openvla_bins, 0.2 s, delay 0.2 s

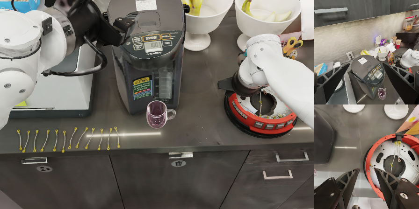R 240 -30 967, -3 26 96, 100 -7 4, 36. L -84 -184 589, 43 -50 75, 85 51 -14, 88. Camera 869, 0 -57 -82

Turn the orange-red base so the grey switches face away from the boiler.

129 129 132 128 128 128 103 128 128 128 128 128 128 255
